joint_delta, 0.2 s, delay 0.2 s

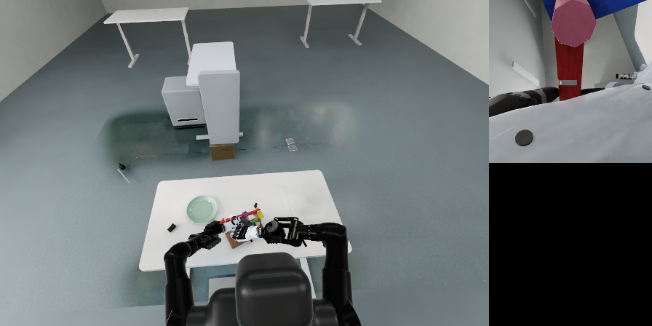R joints 93 -16 -15 90 107 -14 4, 429 91 255, 78 62 9, -14 30 -94, 18, tips -26 118 185, -32 163 205, -38 125 157, -59 130 148, -79 136 140. L joints -67 11 21 -51 50 9 -12, 457 31 58, -26 -66 -70, 94 -34 -3, 55, tips 9 104 197, 10 191 202, 23 127 151, 45 133 146, 66 138 140. Camera -45 34 1238, 65 -2 -76, -5 -100 -2

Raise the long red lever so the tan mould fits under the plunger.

R500500500500500500500482t500500500i500500500l500500500 L511488500523500499490454t500500500i500500500
